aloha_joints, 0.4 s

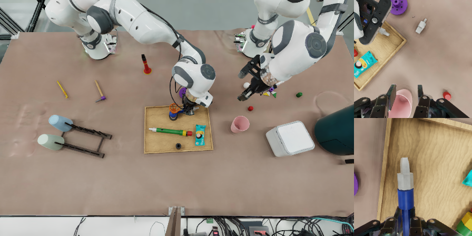R joints 60 60 -9 -56 -3 107 -49, 462 53 45, 7 -25 -97, 96 29 0, 14. L joints -30 -4 10 -131 -15 127 124, 464 323 230, -6 -21 -98, -73 68 -10, 34. Camera 829 28 933, -34 -2 -94, 0 100 -2
[-0.518, -0.077, 0.168, -2.282, -0.265, 2.214, 2.159, 0.41, 1.040, 1.042, -0.157, -0.984, -0.061, 1.876, -0.858, 0.16]

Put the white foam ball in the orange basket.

[-0.518, -0.077, 0.168, -2.282, -0.265, 2.214, 2.159, 0.40, 1.032, 1.063, -0.151, -0.976, -0.052, 1.896, -0.862, 0.00]
